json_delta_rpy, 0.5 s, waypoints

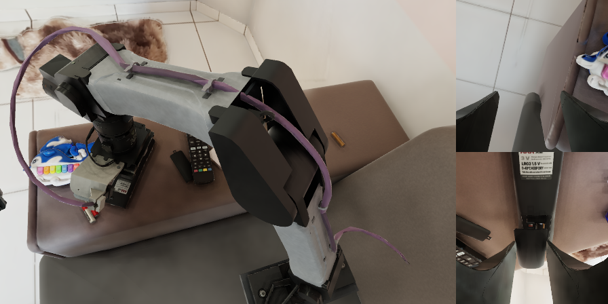R 330 34 56, -6 3 -100, 53 85 -1, 32. L 289 309 70, 69 16 -70, 24 -97 1, 68. Camera 55 1 586, 38 -26 -89, -29 -95 16

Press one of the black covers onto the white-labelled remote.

{"right": {"position": {"x": -0.8, "y": 2.7, "z": 2.6}, "rotation": {"roll": 0.9, "pitch": -0.1, "yaw": 0.1}, "grip": 0.00}, "left": {"position": {"x": -1.0, "y": 0.1, "z": 0.1}, "rotation": {"roll": 0.2, "pitch": 0.2, "yaw": 0.2}, "grip": 0.77}}
